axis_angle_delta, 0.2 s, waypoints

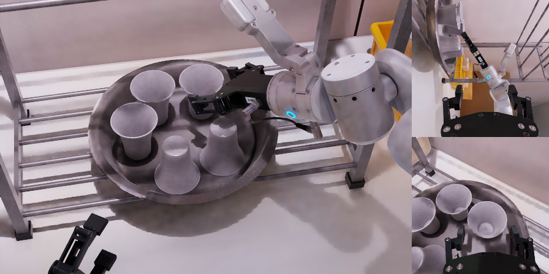R 722 -53 130, 70 47 -54, 56 -83 0, 69. L 468 126 184, 82 -57 0, 0 0 100, 68. Camera 116 76 782, 62 -12 -78, -18 -98 0

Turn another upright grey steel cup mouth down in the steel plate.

right position: 1.1 0.7 -1.2; rotation: -0.59 -0.56 0.59 0.8; gripper: 6.9
left position: 0.0 0.0 0.0; gripper: 6.9
